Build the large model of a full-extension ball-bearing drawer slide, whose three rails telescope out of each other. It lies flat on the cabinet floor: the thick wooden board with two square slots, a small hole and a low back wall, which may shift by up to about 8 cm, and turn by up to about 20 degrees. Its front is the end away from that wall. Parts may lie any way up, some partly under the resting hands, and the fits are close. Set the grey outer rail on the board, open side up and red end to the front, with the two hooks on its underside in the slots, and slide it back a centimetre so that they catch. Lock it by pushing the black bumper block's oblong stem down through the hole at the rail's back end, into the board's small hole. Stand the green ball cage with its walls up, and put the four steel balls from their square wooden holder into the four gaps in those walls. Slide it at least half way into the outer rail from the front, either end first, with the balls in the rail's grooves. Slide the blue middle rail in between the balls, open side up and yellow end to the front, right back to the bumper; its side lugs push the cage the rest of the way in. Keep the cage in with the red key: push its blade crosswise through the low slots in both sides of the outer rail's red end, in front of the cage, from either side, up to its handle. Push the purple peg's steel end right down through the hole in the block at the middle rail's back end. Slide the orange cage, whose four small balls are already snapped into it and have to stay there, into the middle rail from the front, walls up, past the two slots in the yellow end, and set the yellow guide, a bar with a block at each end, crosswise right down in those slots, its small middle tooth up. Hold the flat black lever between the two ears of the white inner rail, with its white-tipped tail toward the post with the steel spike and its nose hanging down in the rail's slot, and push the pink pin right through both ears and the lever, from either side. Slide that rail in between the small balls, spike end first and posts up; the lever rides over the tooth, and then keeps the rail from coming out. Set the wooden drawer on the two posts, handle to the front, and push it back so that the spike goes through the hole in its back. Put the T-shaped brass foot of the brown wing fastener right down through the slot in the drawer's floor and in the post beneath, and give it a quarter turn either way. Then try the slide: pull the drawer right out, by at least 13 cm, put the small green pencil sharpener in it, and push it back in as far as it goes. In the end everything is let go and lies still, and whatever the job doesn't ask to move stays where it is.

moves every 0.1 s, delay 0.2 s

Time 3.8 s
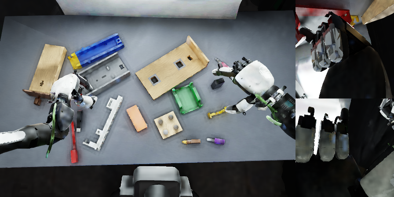C573 R558687313420559492532531410100 L448711318582549530461509592019

hold
hold
hold
hold
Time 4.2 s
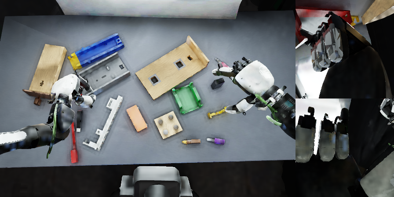C573 R558687313420559492532531410100 L448711318581549531461508592007

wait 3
L501489500
L501479500
L516472502
L529468505
L539475506501499497498
L541485504501499497498
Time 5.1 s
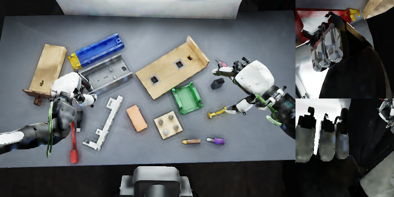C573 R558687313420559492532531410100 L452706318580552529461509592007

L545490503501500495498
L559494499500503493498
L571496499500505491498
L500500500500500500498
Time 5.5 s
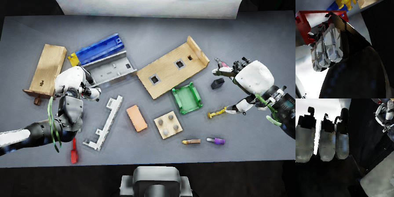C573 R558687313420559492532531410100 L454700321574557537453504588006

L500500500
L505501497
L507496503
L504497502
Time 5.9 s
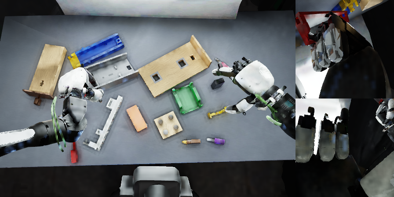C573 R558687313420559492532531410100 L456702320573558537452505588006

L503498501
L502497502
L499502501
L497507499
L496511497
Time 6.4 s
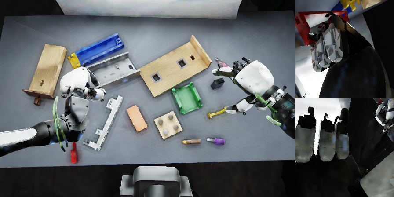C573 R558687313420559492532531410100 L457701320573557537452505588006

L495513496
L495513498
L496513499
L497512500
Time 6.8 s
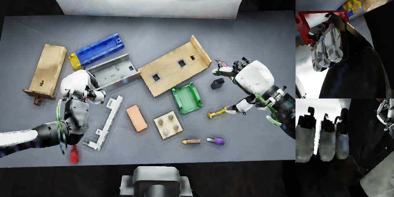C573 R558687313420559492532531410100 L457704320575555537453505588006

L498508499
L498507499
L498509499
L498510499
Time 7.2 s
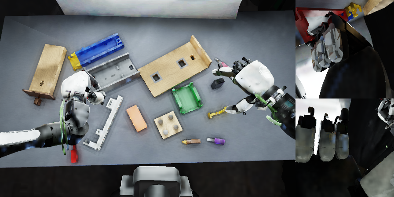C573 R558687313420559492532531410100 L456707320574555537452504588006

L498510498
L499507498
L499504498
L499503499
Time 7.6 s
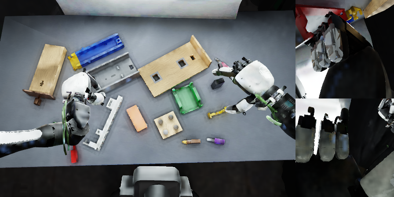C573 R558687313420559492532531410100 L456710320574555538452504588006

L499502499
L499502499
L499502499
L499502499
L499502499
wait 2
L501499501
L504498502501500499498
L504498502501500499525
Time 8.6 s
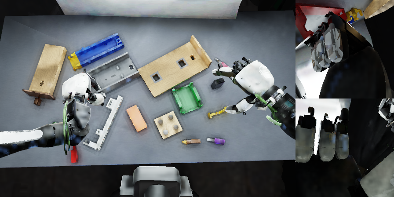C573 R558687313420559492532531410100 L456710320574556537452504588006

L503499501500500499525
L502498501500500499517
L501498501500500499511
L501499501500500499508
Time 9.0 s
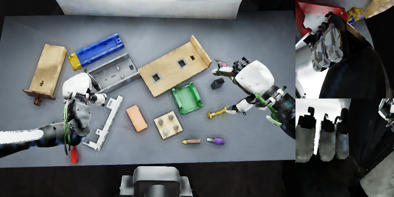C573 R558687313420559492532531410100 L456710320574556537453504588015

L501499501500500499506
L501499500500500500505
L500499500500500500505
L500500500500500500505
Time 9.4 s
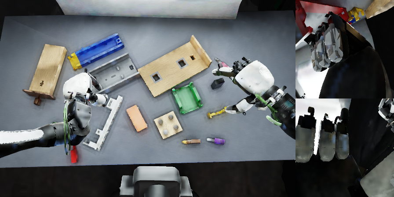C573 R558687313420559492532531410100 L457710320574556537453505588020

L500500500500500500505
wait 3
L500488500
L500476500
L496470509499500503500
L492472517497500506500
L492482528494501506506
L494491535492502507506
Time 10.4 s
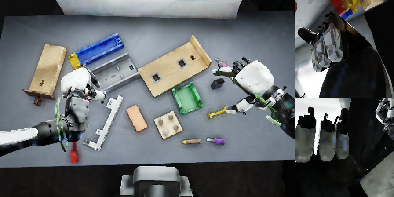C573 R558687313420559492532531410100 L456703321572560534454504589020

L496496526496500503505
L504497523497501501507
L506500520494504503506
L508497524496504501506
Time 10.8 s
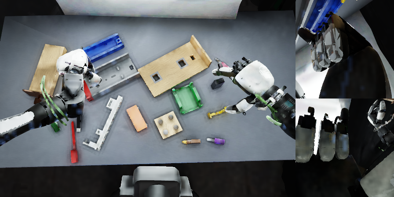C573 R558687313420559492532531410100 L452699332566570528455507589022

L505497520498503501505
L504502514498502500505
L505505511498502500505
L505506509499502500505
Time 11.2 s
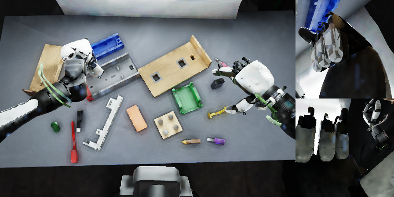C573 R558687313420559492532531410100 L454698339565573520460511591024

L505505508499502500505
L504505507
L504504507499501500500
L504504507499502501500
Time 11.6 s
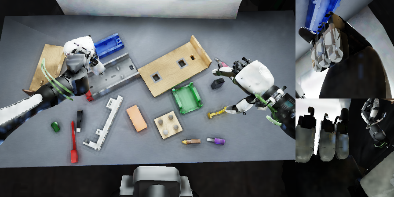C573 R558687313420559492532531410100 L455700342565574517462512592024

L504503505
L503502503
L502501501
hold
